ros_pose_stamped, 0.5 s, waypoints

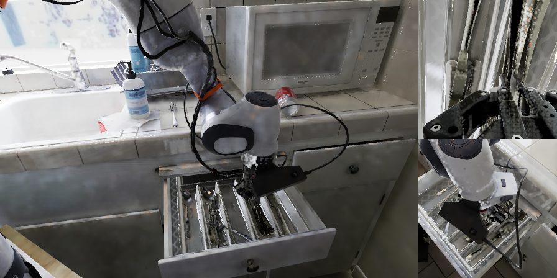R 513 -274 -199, 14 1 -99, -73 68 -10, 11. Camera 13 -414 311, 75 44 -50, 48 -87 -4
pose: {position: {x: 0.5135, y: -0.2737, z: -0.1989}, orientation: {x: -0.399, y: 0.914, z: -0.024, w: 0.067}}
gripper: {position: 0.0111}

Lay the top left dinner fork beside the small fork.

pose: {position: {x: 0.5139, y: -0.2727, z: -0.1992}, orientation: {x: -0.398, y: 0.914, z: -0.023, w: 0.069}}
gripper: {position: 0.0003}
